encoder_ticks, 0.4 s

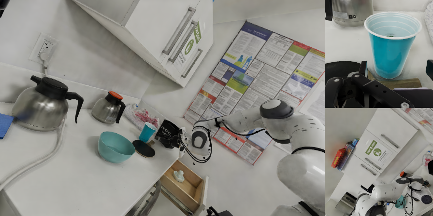R joints -48 51 31 -104 99 143 22, 715 -114 83, 79 50 -36, 53 -85 0, 87. Camera 48 656 384, 70 -70 -12, -55 -64 53
1497,2628,2405,860,3176,3678,2300,87

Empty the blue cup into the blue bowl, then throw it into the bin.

1572,2711,2392,981,3180,3708,2320,87
